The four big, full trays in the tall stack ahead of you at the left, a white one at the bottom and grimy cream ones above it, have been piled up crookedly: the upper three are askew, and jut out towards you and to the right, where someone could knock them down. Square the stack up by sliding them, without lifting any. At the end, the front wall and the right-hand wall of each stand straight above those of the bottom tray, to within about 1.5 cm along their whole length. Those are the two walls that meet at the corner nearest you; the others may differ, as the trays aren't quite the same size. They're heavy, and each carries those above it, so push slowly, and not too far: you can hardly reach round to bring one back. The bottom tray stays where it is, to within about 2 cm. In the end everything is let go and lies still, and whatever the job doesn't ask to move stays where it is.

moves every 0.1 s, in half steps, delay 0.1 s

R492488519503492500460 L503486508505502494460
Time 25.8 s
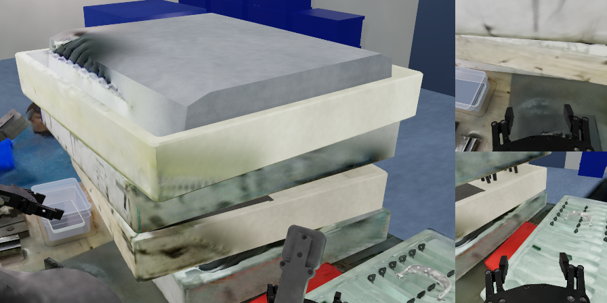C525 R533625395534524591594500465071e473620265 L418629461559558556569501427071e368623354

R484476535507484500460 L508472514510504487460
R477462555512476499460 L510458523516504481460
R471454567513470498460 L510450527519504476461
R470448573513468498472 L510446527520504473473
R471446574513468498489 L509446528518506474490e506500511
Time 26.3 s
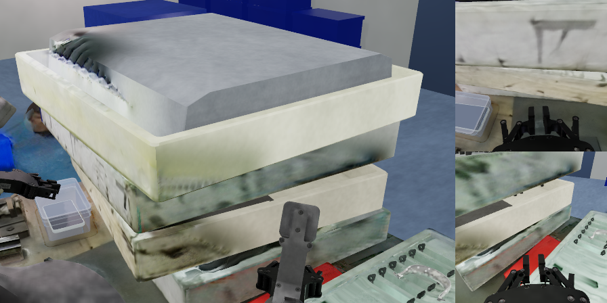C525 R525616408512516598599503487000e483621273 L421617466571537560565500424000e372624355

R471446574515468496500 L510446530519506476500e499498516
R473446573515468496500 L506450531520504477500
R471446572513468498500 L512448529519504476500
R473444573513470498500 L514448529518506474500
R479454558513476498500 L514460525516506478500e504496522
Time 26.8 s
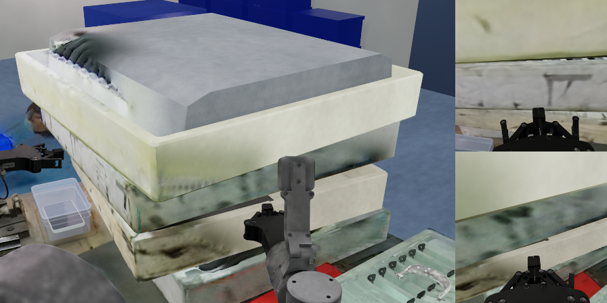C525 R517604426483504598599502517000e496621287 L425603473580508560560500420000e375624359

R485462544509482498500 L511474522512502486500e496496518
R494482522504492499500 L506490511505500496500
R500490507 L502496503
hold
hold
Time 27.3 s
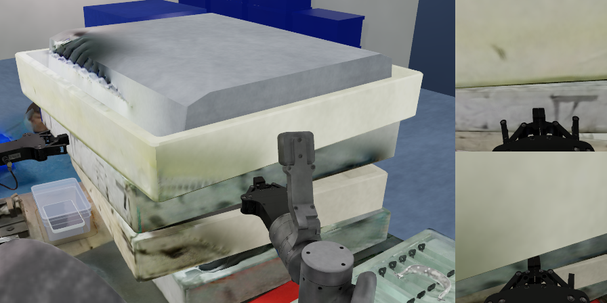C525 R515599432476500597597500524000e501620296 L426599476580500560560500420000e376623362

hold
R495500506 L505498504
R493500510 L509500506
R492498513 L512500506
R492498513 L511500504
R490496510 L511500504e488498504
R489494508 L514498505e486498505
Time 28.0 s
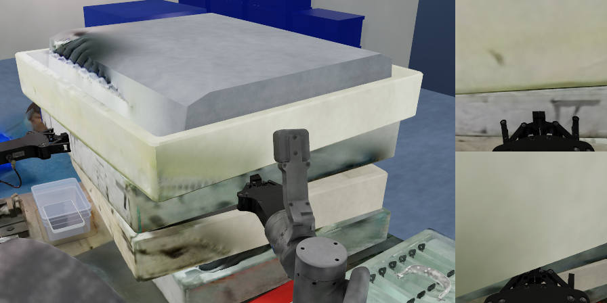C525 R514599434476500597597500524000e500620297 L427599478580500560560500420000e376623363

R489494508 L512500503
R490496510 L512500506500504500500
R488496511 L512500506
R488496511 L510500507
R488496511 L510502507499504498500
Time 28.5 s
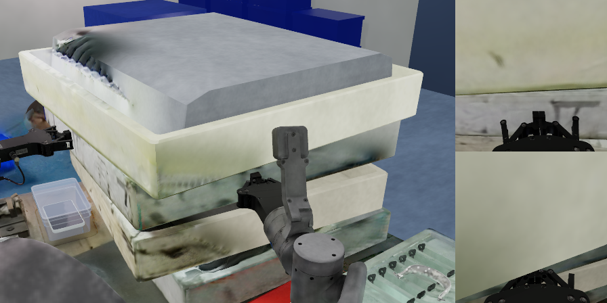C525 R514599436477500597597500523000e500620299 L428599480580500560560500420000e374622365

R488496511 L510502507
R487496510500500500500 L510502507
R487496510 L510502507500504500500e490496513
R487496510 L510502507e490496513
R487498510 L509502508
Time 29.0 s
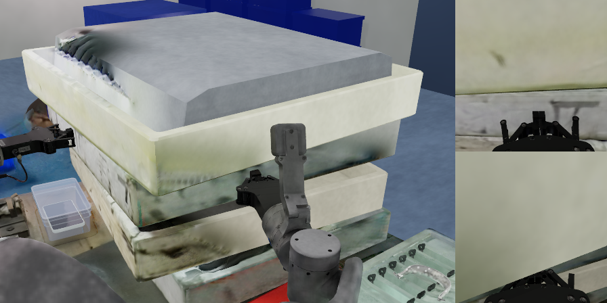C525 R514599438478500598598500522000e500619300 L428599482581499559559500419000e373621368

R488498511 L509502508
R488498511500500500500 L509502508
R486498511 L509502508500504500500
R486498511 L509502508
R486498511 L509502508
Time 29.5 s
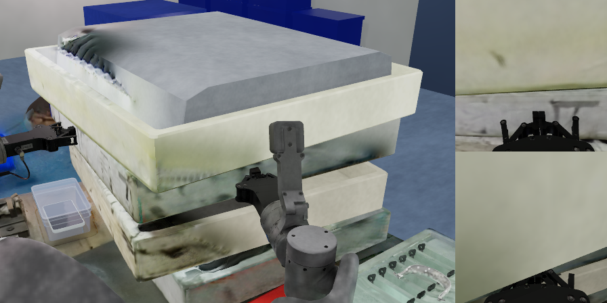C525 R514599439479500598598500521000e500619302 L429599485582499558558500418000e373620371

R486498511 L509500508
R487498510502500499500 L509502508
R487498510 L509502508500504500500
R486500511 L509502508
R486500511 L507502510
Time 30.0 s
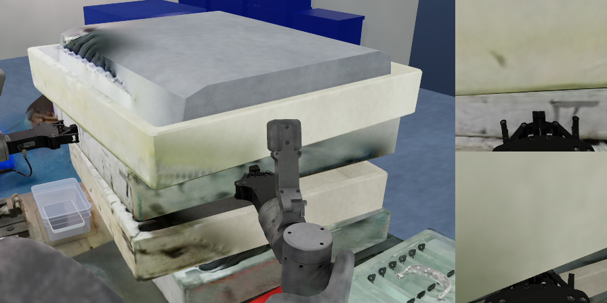C525 R514599441480500598598500520000e499619303 L429599488582499557557500418000e373619374

R486500511 L509502508
R487500510 L509502508
R487500510498500501500 L509502508
R486500511 L509502508500504500500
R486500511 L509502508
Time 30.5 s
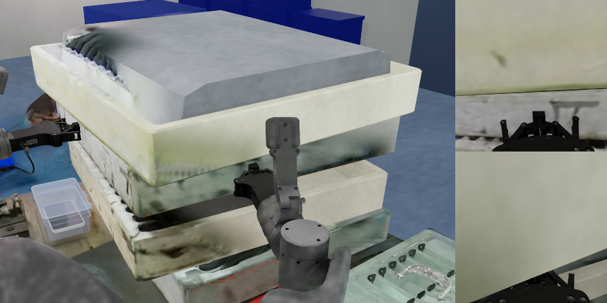C525 R513599443481500598598500519000e499619305 L429599490583499556556500417000e373618377

R486500511 L507502510
R487500512 L509502508
R487500512 L509502508
R487500510500500500500e507496502 L509502508498504501500
R487500510e508496501 L509502508
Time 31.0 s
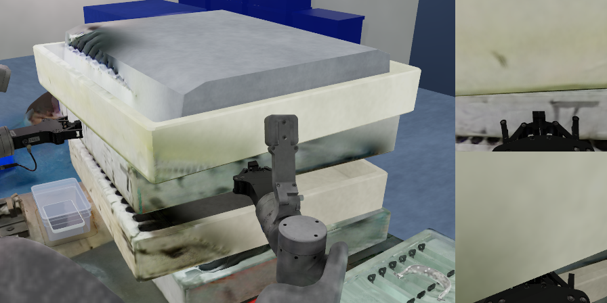C525 R513599445482500598598501518000e499619307 L430599493583499555555500417000e373617380

R487500510 L509502508
R486500511 L509502508
R487500510 L508502507
R487500510 L509502506
R488500507 L508502504
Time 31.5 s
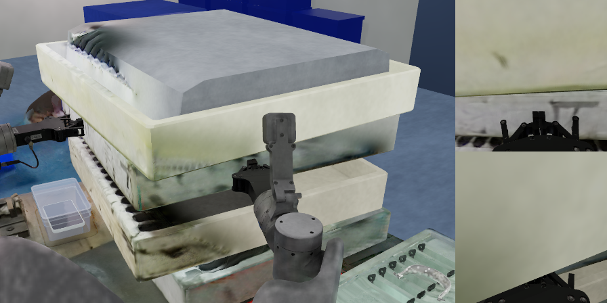C525 R513598447482500598598500518000e500618307 L430599495584500555555500416000e373615382

R488502504 L508502501
R490502500 L505502496
R492502493 L501502494
R494500492 L498502494
R498502494 L499502496
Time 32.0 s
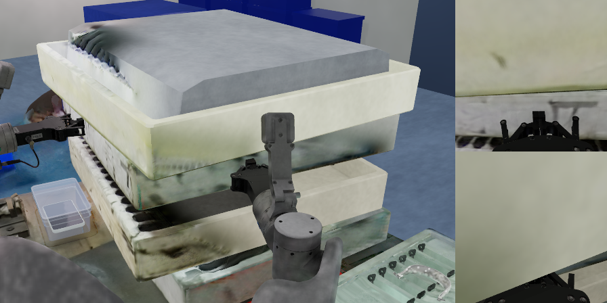C525 R512598446481500598598500519000e500618307 L430599495584500554554500416000e373615382

hold
hold
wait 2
R513498478 L481496484502500499500
R528496457 L462492469503498498500
R538494444499498498500 L459482458502496496500
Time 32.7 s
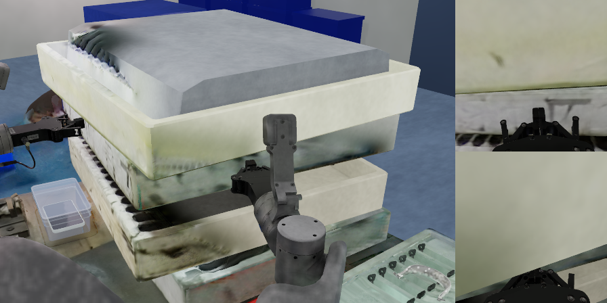C525 R514598442481500598598500519000e501618303 L426598492584498555555500416000e372617379

R536490438499496498500 L467470450502496496500
R537486442 L475468451503496498500
R530466440500496500500 L489454446504494495500
R525442436500494500500 L499436438504494495500
R509420458500496497500 L518426441505494494500
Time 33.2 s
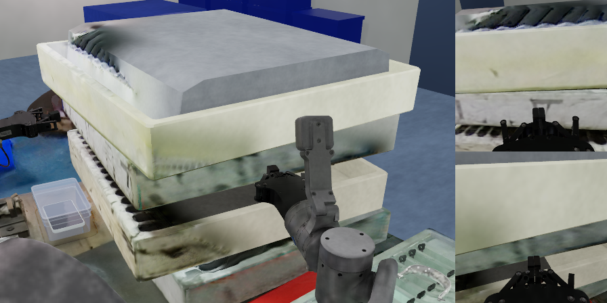C525 R521590426476500597597501524000e506617295 L422586478581494558558500419000e371621369

R488408481500496497500 L533422450505494494500
R478418501502496499500 L543444470504496495500
R480438513503496498500 L543462490
R486470511 L526482498
R494486505 L509490498
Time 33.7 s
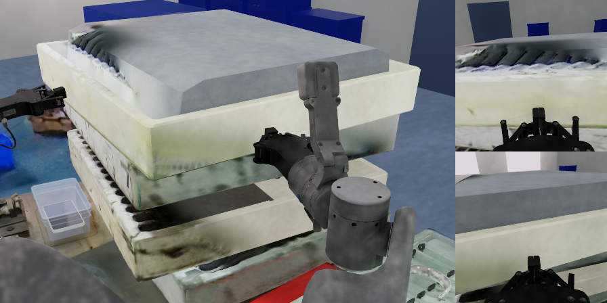C525 R518574425473500596596499527000e510615297 L429573472579490560561500421000e376622365

hold
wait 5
R496500505 L507500502
R494500509 L509500506
R494502512 L509502506
R494502512 L508502507
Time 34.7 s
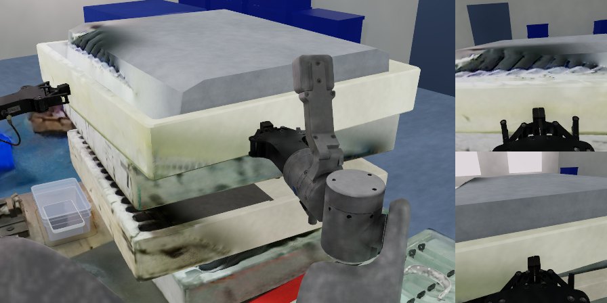C525 R516574427472500596596500528000e510615299 L431573473579490561561500421000e376622366

R493500510 L508502507
R493498510 L506500505e488500501
R490500510 L504500509e484498505
R488500511500502500500 L503502510
R486500515 L500504517
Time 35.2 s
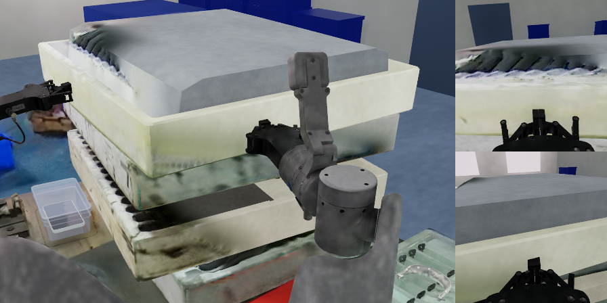C525 R516573429474500597597500526000e510615301 L432573475579489561561500421000e375621368

R485500516 L498502521500502500500
R483502518500500500500 L498502524500504500500
R483502518 L496502525
R483502518498502501500 L495502526500504500500
R484502519 L496500525
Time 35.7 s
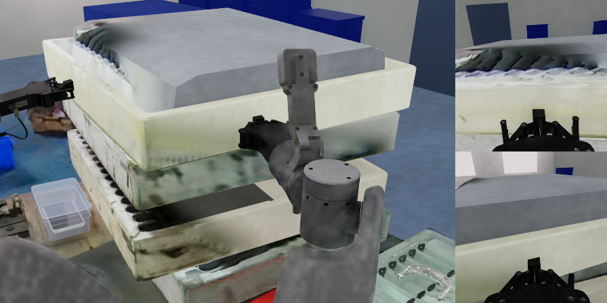C525 R514573433476500597597500524000e508615304 L431573481580489559559500419000e375620373

R484502519 L495500526500504500500
R484502519500502500500 L496500525
R484502519 L496500525
R482502519 L496500525500504500500
R483502520500500500500 L496500525
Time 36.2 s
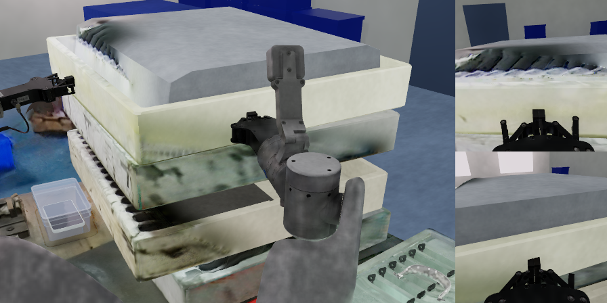C525 R511573438479500598598500521000e506615307 L430573487582489557557500418000e373617380

R484502519 L495502526
R484502519500502500500 L496502525500504500500
R484502519 L496500525
R482502519500502500500 L495500526
R484502519 L497500522500504500500
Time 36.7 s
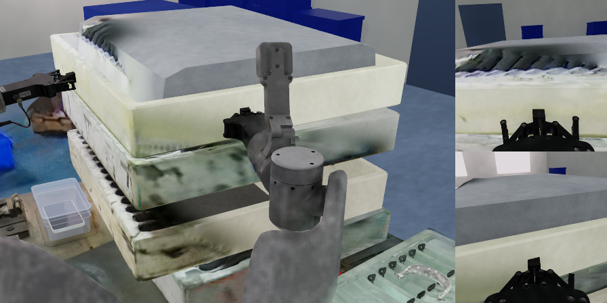C525 R509573442482500598598500518000e504615311 L429573494583489555556500417000e373613385

R487502512 L498500514
R487502510 L500500513
R490504510 L500500513
R490504507 L499500508
R492504506500500500500 L499502506
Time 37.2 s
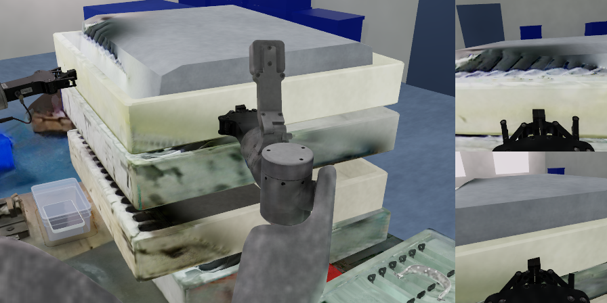C525 R508573445482499598598500518000e503615313 L428573497583489554554500416000e372611389

R490504507 L499502506
R492504506 L499502506
R492504503
R496504498 L497502500
R498504494 L493502498
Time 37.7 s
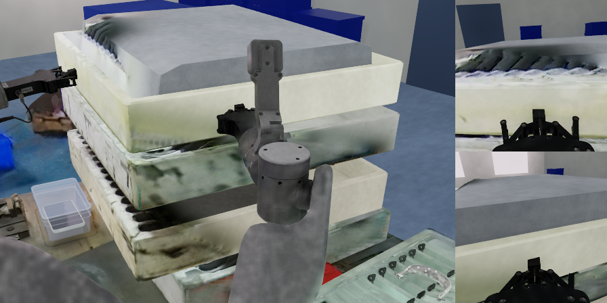C525 R507573445482499598598500518000e503615313 L428573498583489554554500416000e372611389

R498504491 L492502496
R502504493e510498490 L493500498
R505504496e510498493 L494498499
R504504499 L496498501
L496498501
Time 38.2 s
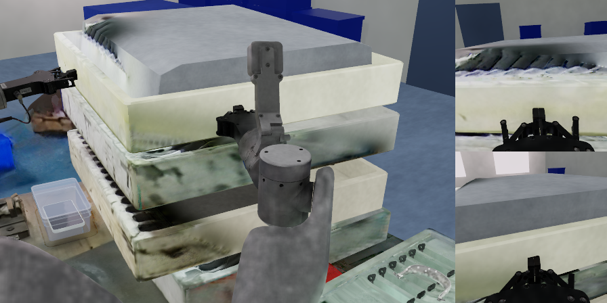C525 R507573444482499598598500518000e504615311 L427573497584489554554500416000e371611388

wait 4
R505512486 L490514483498502501500
R510522473 L481528464498504501500
R508540471 L488544454
R505550476 L501552452500502503500
R500554480 L508554454
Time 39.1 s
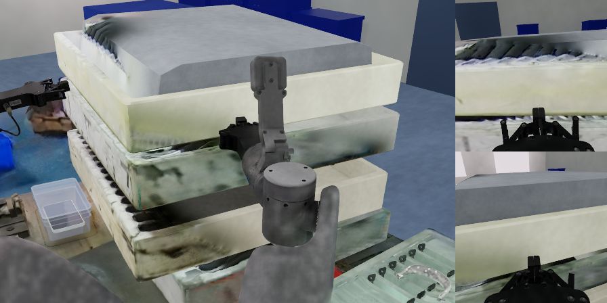C525 R508580439481499598598500519000e503617305 L425581489585490552552500415000e369615381

R499554486 L511552454498504501500
R496556488 L515556454497504502500
R496558491 L515552456
R494558492 L518552457500502503500
R492560493 L520556457500504503500
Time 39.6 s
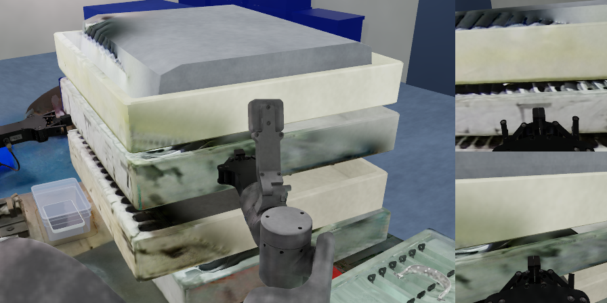C525 R507592437482499598598499518000e500620298 L428593478586492550550500414000e369620369

R491558494 L522554459
R489558496 L523554458497504502500
R489558496 L526556455
R489556496 L526554458497502502500
R488556497 L527554460497504502500
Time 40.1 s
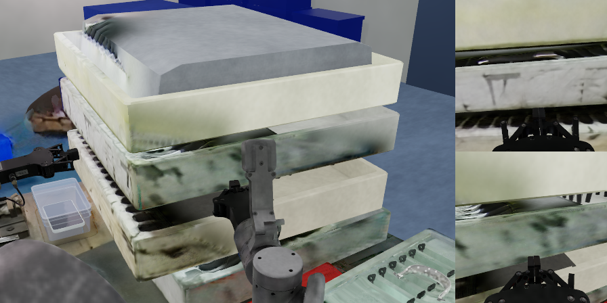C525 R505606436482499598598499518000e497621294 L433607467588495548548500412000e370623359

R486558498 L529554458
R487556500 L527554460498502501500
R487554500 L530556460497504502500e488500467
R487556500 L531556462e484500472
R486556501 L528556461497504502500
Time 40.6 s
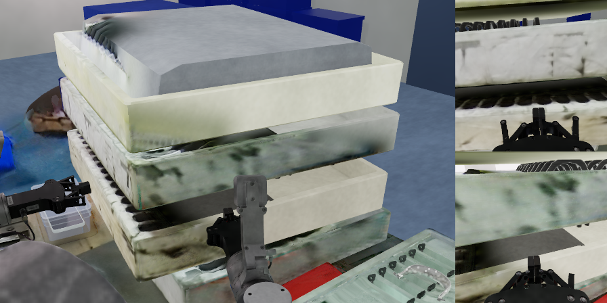C525 R502619436482499598598499518000e494622293 L440620458589496546546501411000e370624350

R487550502 L531552464
R488544504 L531544472497502502500
R490538503 L528538474e487498490
R491530502 L523530480e479496496
R494522502 L517528482500504503500
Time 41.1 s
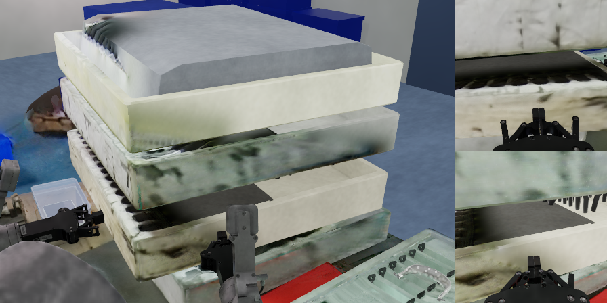C525 R500629436482499598598500518000e492622293 L446630451589498545545500411000e369624346

R494518502 L516520488
R494514502 L514516492
R495512504 L514512492
R496510505 L514508495e488498504
R496508505 L514508495e483498508
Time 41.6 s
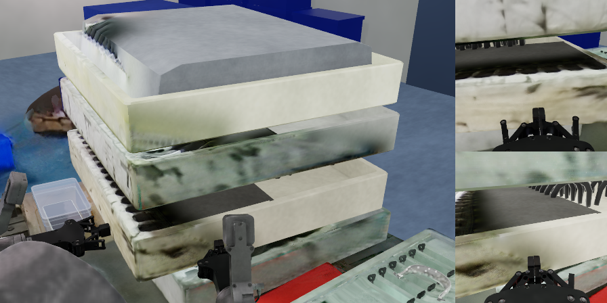C525 R499633436481500598598500519000e491623294 L449633449590498544544500410000e367624346

R497506502 L510512493
R497508502 L510512493498502501500
R497506502 L508508497
Re510498497 L506504498
Re510498497 L504502499
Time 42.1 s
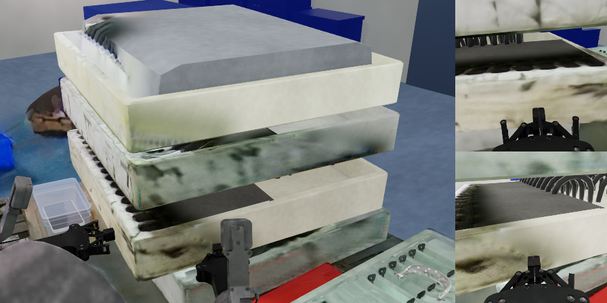C525 R498635437482499598598500518000e491623295 L451635448590499543543500410000e366623346

hold
hold
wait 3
R498498507 L507498502
R495496514 L512498506
R491496512 L511494504
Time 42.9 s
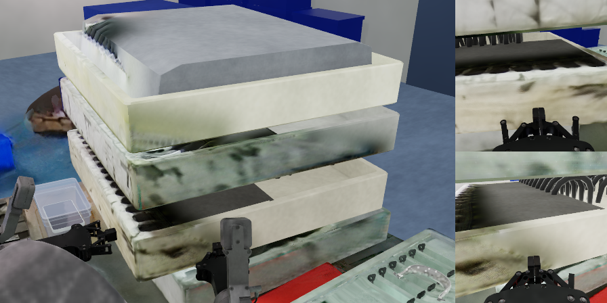C525 R498635438482499598598500518000e492622295 L452635449590499543543500410000e366623347

R493496508 L507490502
R495496504 L507488502
R494496502 L507486502e487498510
R492494503 L507486502e484496509
R492494503 L507484502
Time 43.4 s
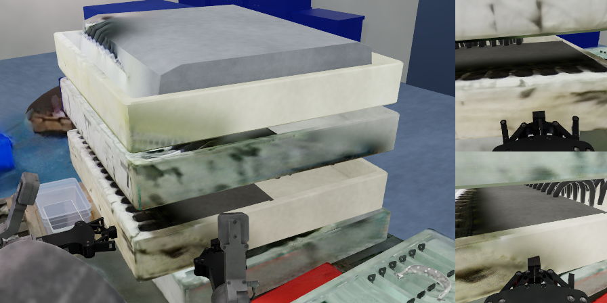C525 R497634439482500598598500518000e492622296 L453634449590500543543499410000e366623348

R492494503e510498497 L510480503
R492494503e512498499 L511476504
R492494503 L511476504
R492494503 L510476503
R491494502 L510476503
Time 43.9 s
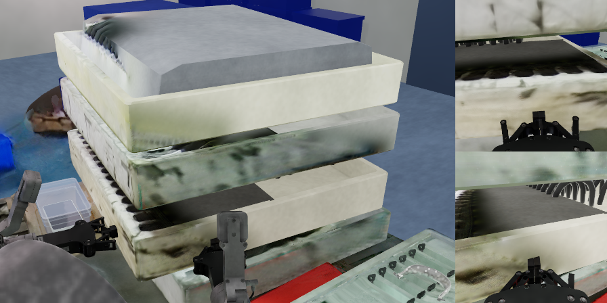C525 R497634439483500598598500517000e493622296 L453634450590502543543499410000e365623348

R491494502 L510478503
R491494502 L510478503
R491494502 L510476503
R491494502 L510476503
R491494502 L510478503
R491494502 L510478503
R491494502 L510476503
R491494502 L510476503
R491494502 L510478503
R491494502 L510478503
R494494502 L508480504
R495494504 L508484504
R495494504 L508484504
R495494504 L508484504
R496494505 L508484504
R496494505 L510484503
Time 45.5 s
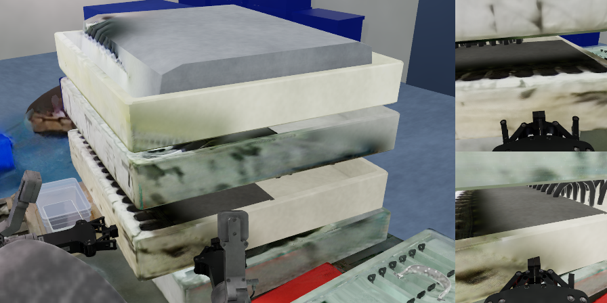C525 R497634440482500598598500518000e494622296 L453634450590501543543499410000e365623349

R498494504 L511484504
R499494506 L511484504
R499494506 L511484504
R499494506 L512484503
R501494504 L514484505
